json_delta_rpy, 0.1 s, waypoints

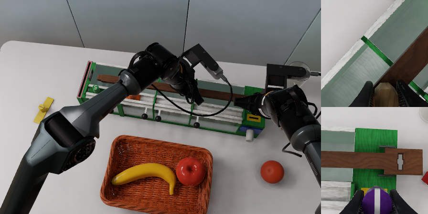R 402 -252 177, 44 -3 -90, -1 -100 3, 22. L 456 -57 127, 23 -27 -94, -74 -68 2, 18. Camera 20 -35 939, 41 5 -91, 12 -99 0

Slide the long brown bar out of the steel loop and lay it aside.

{"right": {"position": {"x": -0.8, "y": 3.4, "z": 0.4}, "rotation": {"roll": -0.2, "pitch": -0.7, "yaw": 0.0}, "grip": 0.09}, "left": {"position": {"x": -4.9, "y": 39.7, "z": 40.0}, "rotation": {"roll": 0.3, "pitch": -0.7, "yaw": 0.3}, "grip": 0.04}}
